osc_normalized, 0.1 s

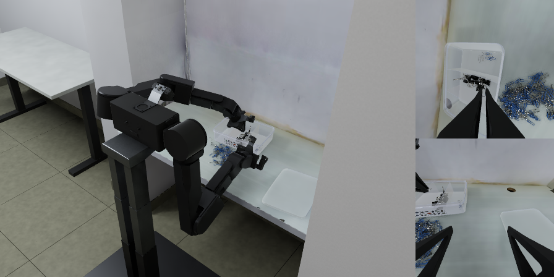R 443 -231 120, 93 0 -36, 0 -100 1, 99. L 568 -60 127, 43 -22 -88, -90 -22 -39, 7. Camera -818 -1002 1214, 63 53 -56, 65 -76 0

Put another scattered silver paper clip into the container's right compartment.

[0.000, 0.000, 0.000, 0.000, 0.000, 0.000, -0.99, 0.066, -0.040, -0.006, -0.049, -0.016, 0.054, 0.88]
